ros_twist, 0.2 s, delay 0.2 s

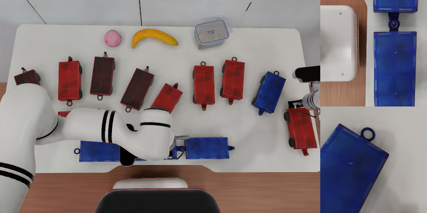R 368 -549 37, 19 -25 -95, 4 -97 26, 21. L 216 -63 125, 1 -16 -99, 100 1 1, 35. Camera 149 -8 858, 25 -3 -97, -2 -100 3

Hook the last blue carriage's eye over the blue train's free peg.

right_twist: {linear: {x: 0.000, y: 0.000, z: 0.000}, angular: {x: 0.00, y: 0.00, z: 0.00}}
right_gripper: {position: 0.000}
left_twist: {linear: {x: 0.001, y: -0.040, z: 0.000}, angular: {x: 0.02, y: 0.00, z: 0.01}}
left_gripper: {position: 0.035}
